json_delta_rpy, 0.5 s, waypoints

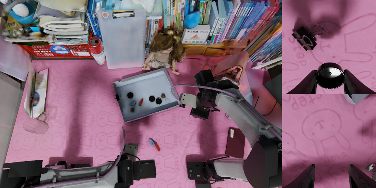R 249 -267 88, -3 -1 -100, 92 -40 -2, 42. L 16 43 54, 0 0 -100, -14 -99 0, 31. Camera 48 -6 822, 37 -1 -93, -2 -100 0

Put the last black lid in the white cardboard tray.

{"right": {"position": {"x": -11.1, "y": -24.8, "z": 9.8}, "rotation": {"roll": 0.4, "pitch": -1.5, "yaw": -0.1}}, "left": {"position": {"x": 0.0, "y": 0.0, "z": 4.6}, "rotation": {"roll": 0.5, "pitch": 0.0, "yaw": 0.1}, "grip": 0.20}}
